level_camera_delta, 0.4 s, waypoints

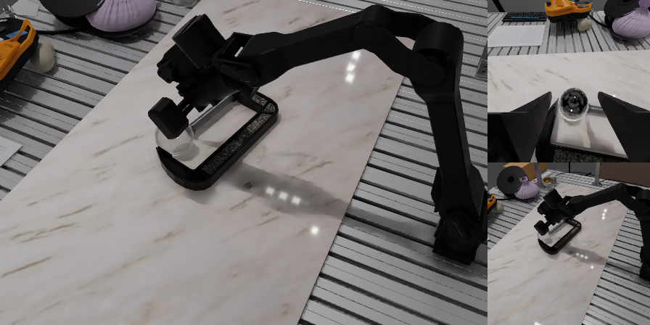R -157 614 698, -66 65 38, 50 0 86, 71. Camera 737, -3 74 67, 100 4 0

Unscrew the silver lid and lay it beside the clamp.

R497534500500500500495
